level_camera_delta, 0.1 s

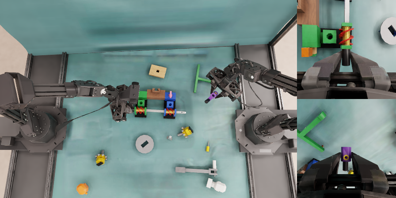R 277 969 308, -22 96 -19, 67 1 -74, 22. L -88 984 241, 48 86 -17, -4 -17 -98, 15. Camera 1039, -1 96 28, 100 1 0

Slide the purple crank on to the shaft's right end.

R482495489511465513478 L500500500500500500485
